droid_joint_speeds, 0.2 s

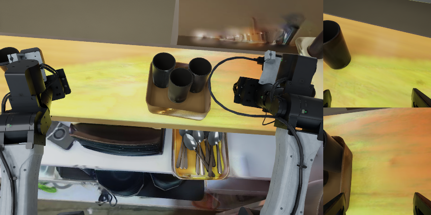R joints -7 91 121 -79 -11 0, 368 -243 374, 66 11 -75, 0 -99 -15, 70. L joints 8 74 89 -48 -12 -7, 363 315 366, 79 32 -53, 37 -93 -1, 83. Camera -3 5 942, 46 -2 -89, 5 -100 5

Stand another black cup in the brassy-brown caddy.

[0.00, 0.00, 0.00, 0.00, 0.00, 0.00, 0.28, 0.49, 0.13, 0.08, 0.07, 0.27, 0.17, 0.16]
